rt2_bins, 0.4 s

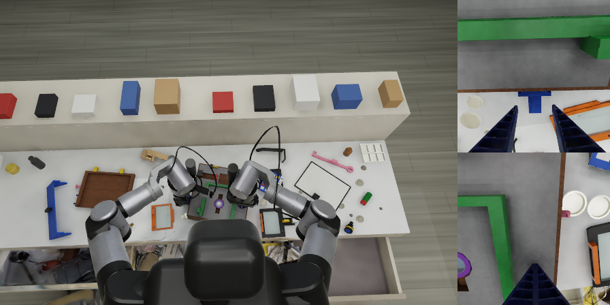R 340 -102 68, 0 1 -100, -22 -98 -1, 2. L 394 137 55, 0 0 -100, -98 22 0, 42. Camera -1 -26 1341, 42 -2 -91, -4 -100 1

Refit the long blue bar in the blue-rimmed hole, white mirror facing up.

0 128 128 128 128 128 128 248 128 128 116 128 128 128 151
